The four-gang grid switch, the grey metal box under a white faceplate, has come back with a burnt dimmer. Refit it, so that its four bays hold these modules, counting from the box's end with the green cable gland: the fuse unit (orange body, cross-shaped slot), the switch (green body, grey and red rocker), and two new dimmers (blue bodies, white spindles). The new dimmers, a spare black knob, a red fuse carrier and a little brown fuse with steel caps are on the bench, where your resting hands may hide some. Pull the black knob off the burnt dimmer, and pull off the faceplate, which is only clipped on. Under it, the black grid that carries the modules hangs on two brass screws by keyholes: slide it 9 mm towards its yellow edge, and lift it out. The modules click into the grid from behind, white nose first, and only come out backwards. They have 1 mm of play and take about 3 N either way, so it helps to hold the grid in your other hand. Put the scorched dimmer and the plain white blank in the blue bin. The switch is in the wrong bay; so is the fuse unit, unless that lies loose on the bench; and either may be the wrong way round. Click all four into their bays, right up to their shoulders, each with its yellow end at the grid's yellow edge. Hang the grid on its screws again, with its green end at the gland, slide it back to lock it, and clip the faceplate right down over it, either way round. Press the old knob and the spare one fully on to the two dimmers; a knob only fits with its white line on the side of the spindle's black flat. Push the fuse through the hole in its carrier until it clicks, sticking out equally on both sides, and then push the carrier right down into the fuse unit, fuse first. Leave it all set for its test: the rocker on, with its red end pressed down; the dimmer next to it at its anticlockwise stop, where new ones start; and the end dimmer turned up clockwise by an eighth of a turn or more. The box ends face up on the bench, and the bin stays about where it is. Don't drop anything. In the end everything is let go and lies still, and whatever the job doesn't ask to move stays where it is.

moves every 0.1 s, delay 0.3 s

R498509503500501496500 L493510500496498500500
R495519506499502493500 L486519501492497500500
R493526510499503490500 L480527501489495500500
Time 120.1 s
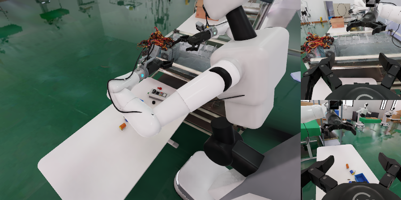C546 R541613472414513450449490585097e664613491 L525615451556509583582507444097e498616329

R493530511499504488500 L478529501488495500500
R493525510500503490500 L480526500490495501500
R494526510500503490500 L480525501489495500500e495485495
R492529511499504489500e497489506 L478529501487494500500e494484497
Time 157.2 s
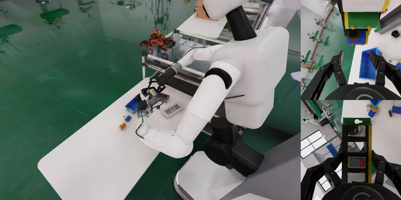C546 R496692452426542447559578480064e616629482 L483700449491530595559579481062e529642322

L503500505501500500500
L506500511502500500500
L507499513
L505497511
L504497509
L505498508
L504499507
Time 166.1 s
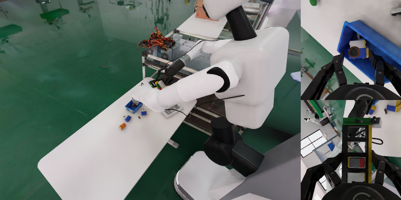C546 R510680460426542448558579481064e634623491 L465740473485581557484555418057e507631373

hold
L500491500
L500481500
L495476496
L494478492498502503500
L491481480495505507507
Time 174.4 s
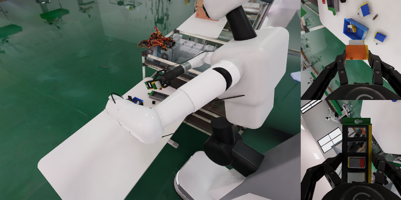C546 R503673450415521451542583464064e640636480 L464693424503572570476568431048e498601316

R495495491497501502490 L512478511506497489490
R494493491496502504490 L515474514508496486490
R496495491497501503490 L511480512506498490490
R496496491497501502490 L512485511506498489490
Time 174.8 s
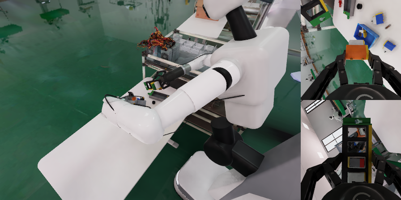C546 R501671447414517452538583460064e640639477 L470685427510565576490576436048e498601316

R494494491497502503490 L514480515507497487490
R496495491497501503490 L511485512505499490490
R496495492497501503490 L509489510504499491490
R496494493497501503490 L509488512505499490490
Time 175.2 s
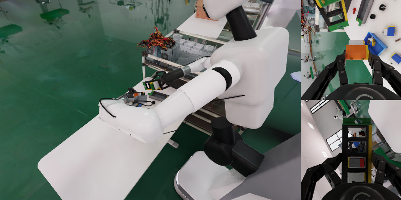C546 R499670445412512454534583456064e640641473 L475677431518555582506582443048e498603317

R496495492497501502490 L510488512505499490490
R497496494 L506492509504499493490
R498497496498500501490 L504494508503499496490
R499497497 L504498508501500497490
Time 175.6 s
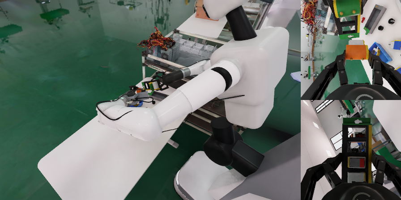C546 R498668442411507455530583453064e639644470 L481672435525546585521583449048e497607321

R499497496 L505498508501500497490
R499497496499500502490 L505498508
R499498497 L505499507501500498490
R499498496e501499502 L503498507502499497490
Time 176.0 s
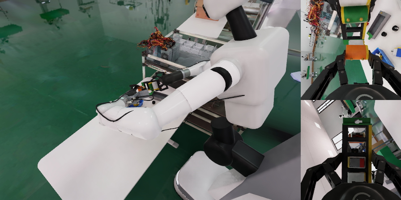C546 R497668442411506456529582452064e639645468 L482671437526543586525584451048e497608323

R499497496e501497504 L502498506
R500499498 L500499504
L499499503
L498498503
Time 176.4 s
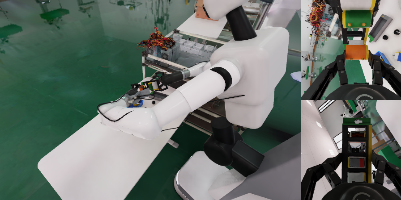C546 R497667441410504456528583451064e638645468 L484671439528541587528583452048e497610324

L498498502
L498498502
L498499502
L499499501
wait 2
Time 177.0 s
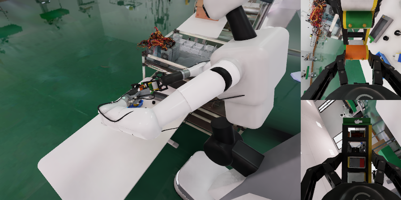C546 R497667440410504456528583451064e639645469 L485671440527541587528583452048e497610324

hold
hold
L501501502500501500490
L502501504500502499490
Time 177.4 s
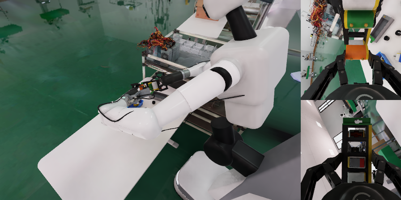C546 R497667440410504456528583451064e639645469 L484670440527540587528584453048e497610324

L505501506
L507502506
L505503503
L505503503
L505503505
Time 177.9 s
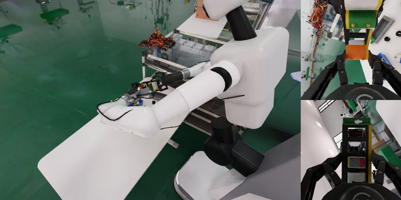C546 R497667440410504456528583451064e639645469 L485670442529540587528584453048e496611326

L504502503
L505502503
L506502505
L504501503
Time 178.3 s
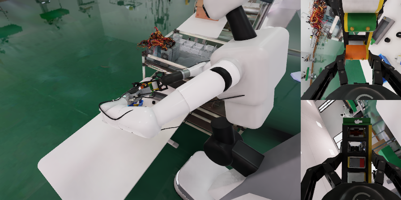C546 R497667440410504456528583451064e639645469 L486671443529540587528583452048e497611326

L504502503
L506502505
L505502504
L503501502
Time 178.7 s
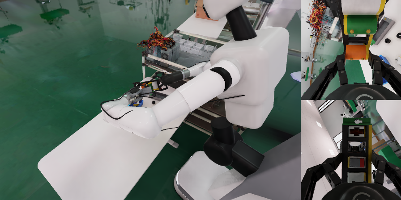C546 R497667441410504456528583451064e639645469 L487671445529540587528583452048e497611326

L502500501
L502500501
L502500501
L502500501
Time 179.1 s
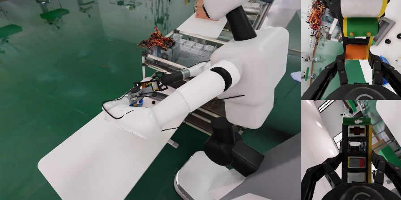C546 R497667441410504456528583451064e639645469 L488672446529540587528583452048e497612326

L502500501
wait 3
L501500501500500500514
L501500501500500500513
L500500500500500500510
L497501498
L498501498
L498501499
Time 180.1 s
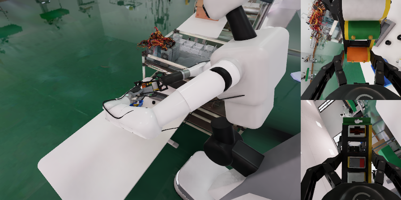C546 R497667440411504455528583451064e639645469 L489671446529540587528583452058e497612326

L498501499
hold
hold
hold
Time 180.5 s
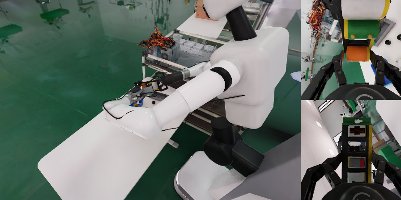C546 R497667440411504455528583451064e639645469 L489672446529540587528583452059e497612326

hold
L495497491
L490493483
R501498501 L487489478501500499500
R503496500500498500490 L488486476
R508493500500496501490 L499481476502501497500
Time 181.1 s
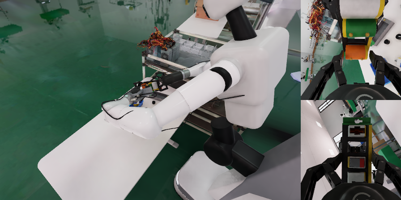C546 R497667440410504456528583451064e639644469 L487671442529540587528583452059e497611325

R512490500500494501490 L509476476504502496500
R512490500500494500490 L512478478504502496500
R511490501500494500490 L517480481502502496500
R511491501500494501490 L522478484503502496500
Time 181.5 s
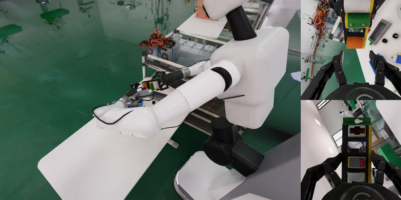C546 R500664440413503451530583452064e638643471 L486663432532536588530584454059e497608323

R511490501500494501490 L525478485503502496500
R507493500500496501490 L516488490501501498500
R508493500499496501490 L517488496502501498500
R510492499499494500490 L523486499503502497500
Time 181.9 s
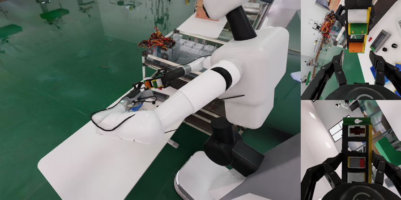C546 R503660440417502445533583455064e636640476 L494656426536531588533584457059e499606317

R509489499500494501490e491488512 L524487499502502496500
R506490500500496501490 L518489499502501497500e503488490
R505497501 L510494499e501490494
R504498501500498500490 L507498504
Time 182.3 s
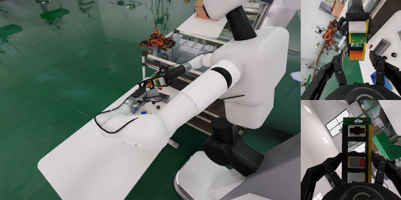C546 R507656439422501438535583457064e632636479 L503650424540527588535584459059e502602310

R504497500 L508498509501501499500
R503495499500498500490 L510500507
R504498500 L508500506
R503499501500499500490 L507500505500500498500
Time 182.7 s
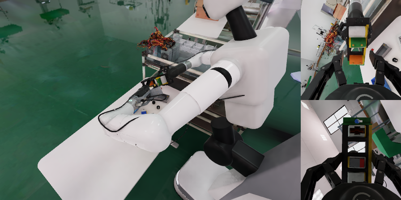C546 R509655439423501436536583458064e630634481 L507648425541525588536584460059e503600308

R503499501 L506500505
R503498500500498500490 L507500505501501498500
R503498500e494495504 L506500505
R501498500 L505501504
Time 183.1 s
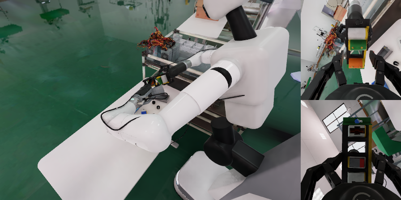C546 R510654439424501434537583458064e630633482 L510647428542524588537584460059e503600309

L503501502
hold
hold
hold
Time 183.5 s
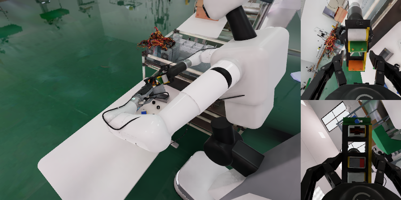C546 R510654439426501433538583459064e628632483 L511647429543522588537584460059e503602309

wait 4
L503502505
L506504510501499499500
L507504511
L505502510
L504501509
L504502507
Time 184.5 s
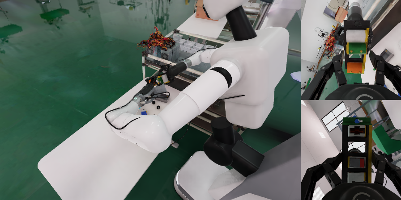C546 R510653439426501433538583459064e629632483 L513649432543521588538584461059e503603309

L503502506
L502502506
L502501506
L502501507
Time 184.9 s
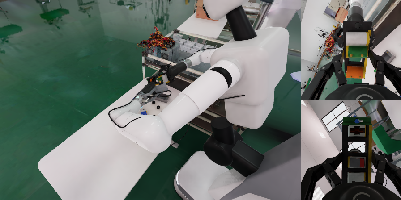C546 R510653439426501433538583459064e629632483 L515649435542521588539584461059e503604310

L501501504500500500473
L501500501500500500473
L500499500500500500482
L500500500500500500485
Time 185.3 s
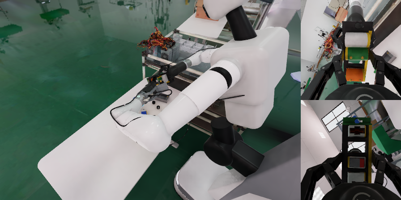C546 R510653439426501433538583459064e629632483 L516650437542521588539583461055e503605311

L500500500500500500485
L500499500499500500485
hold
hold
hold
